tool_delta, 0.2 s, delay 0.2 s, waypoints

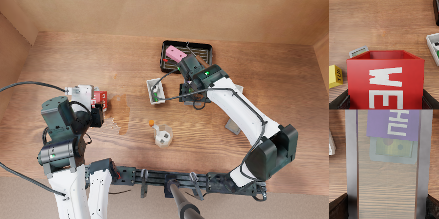R 123 680 324, 4 97 25, 100 -3 -4, 70. L -231 585 248, 1 63 78, 100 2 -3, 55. Camera 858, 1 93 37, 100 -1 0

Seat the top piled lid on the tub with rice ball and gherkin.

R520438497501503494459 L458491540496507499459
